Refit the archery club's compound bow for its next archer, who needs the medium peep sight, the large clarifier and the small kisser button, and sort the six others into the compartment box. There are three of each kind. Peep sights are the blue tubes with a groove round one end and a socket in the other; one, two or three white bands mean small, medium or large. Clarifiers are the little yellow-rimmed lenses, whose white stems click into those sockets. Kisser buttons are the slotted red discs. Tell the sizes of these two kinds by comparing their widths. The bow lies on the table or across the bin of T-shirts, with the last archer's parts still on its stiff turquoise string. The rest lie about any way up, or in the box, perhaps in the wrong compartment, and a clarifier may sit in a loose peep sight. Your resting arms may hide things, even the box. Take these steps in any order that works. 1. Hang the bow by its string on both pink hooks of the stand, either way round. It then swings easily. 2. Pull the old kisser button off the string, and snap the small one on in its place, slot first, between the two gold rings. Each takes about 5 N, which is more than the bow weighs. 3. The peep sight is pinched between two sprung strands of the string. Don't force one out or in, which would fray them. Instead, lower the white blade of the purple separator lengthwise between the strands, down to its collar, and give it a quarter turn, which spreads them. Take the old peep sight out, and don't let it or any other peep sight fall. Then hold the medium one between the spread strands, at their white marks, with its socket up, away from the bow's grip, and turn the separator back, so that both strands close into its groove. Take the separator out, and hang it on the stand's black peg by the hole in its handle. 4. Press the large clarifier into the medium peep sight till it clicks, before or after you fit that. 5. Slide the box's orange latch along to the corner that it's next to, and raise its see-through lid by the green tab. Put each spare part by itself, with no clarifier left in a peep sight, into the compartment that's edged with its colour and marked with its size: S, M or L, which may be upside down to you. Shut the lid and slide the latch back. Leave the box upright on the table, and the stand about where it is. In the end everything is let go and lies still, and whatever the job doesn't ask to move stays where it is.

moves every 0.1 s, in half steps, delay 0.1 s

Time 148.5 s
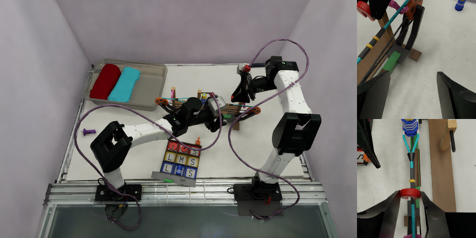C559 R554682382413548513518506598025 L546690361590525535537499407059

R473526506495490515490
R474516502497492514490
R479512500498494513490
R480504499498496513490
R480502499500496511490
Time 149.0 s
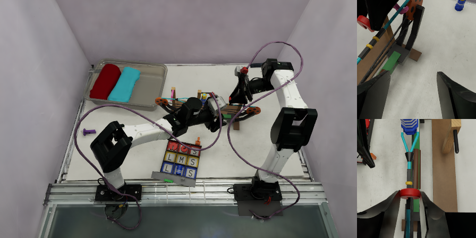C559 R553685383412547510515507599025 L546690361590525535537499407059

R480502499498496513490
R480502499498496513490
R482504498498498510490
R487506498498498507490
R494504500
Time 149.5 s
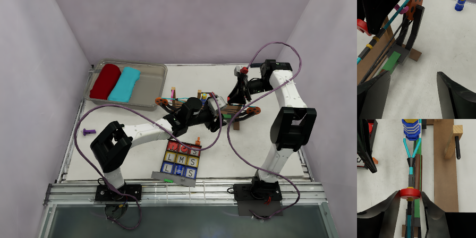C559 R551685382410543508513509599025 L546690361590525535537499407059

R500498506
R501498507
R503500506
R504500504
hold
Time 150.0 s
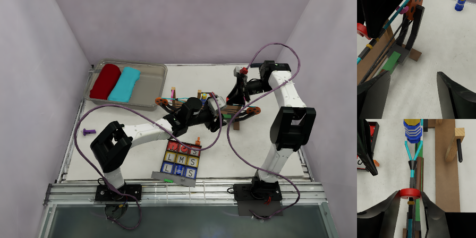C559 R550685383409541508513509599025 L546690361590525535537499407059

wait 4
R504500502500502503490
R506502503503502506490
R506508500502502509490
R504512496501502510490
R502512493497502508490
R500506494497502506490
R497500497
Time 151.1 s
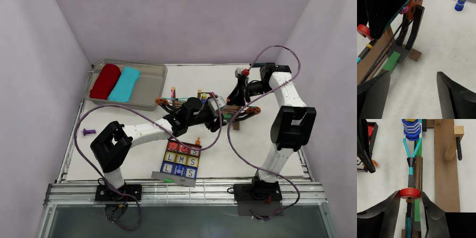C559 R551687383408539509513508599025 L546690361590525535537499407059

R499500496
R497500494
R497500494
R497500494
R499498496
